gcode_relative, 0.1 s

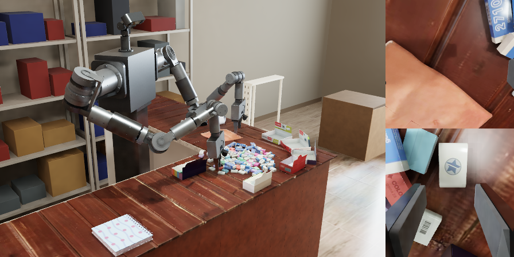R 463 -5 31, 10 1 -99, 2 -100 -1, 32. L 454 411 79, 0 -2 -100, -1 -100 2, 80. Camera 934 -1681 858, -32 88 -34, 94 34 0

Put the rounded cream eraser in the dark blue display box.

T1 G91 G1 X0.1 Y0.0 Z-1.9 A0.0 B0.0 C0.0 S29.6
